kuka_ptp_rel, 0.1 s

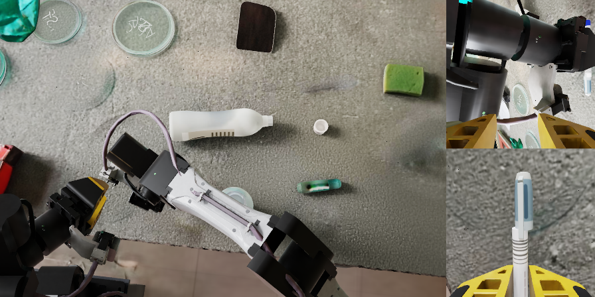R joints 61 127 104 -52 -5 -13, 224 155 58, 4 27 -96, 96 -27 -3, 10. L joints 6 25 42 -54 35 110, 177 207 231, 71 -50 -50, -45 23 -86, 32. Camera 53 -19 1049, 27 3 -96, 12 -99 0

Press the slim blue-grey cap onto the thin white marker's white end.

R: PTP_REL {A1 0.03, A2 0.30, A3 -0.91, A4 1.27, A5 -0.05, A6 0.02}
R: GRIP(0.0)
L: PTP_REL {A1 -0.15, A2 -0.08, A3 -0.04, A4 0.05, A5 -0.11, A6 -0.10}
L: GRIP(32.5)
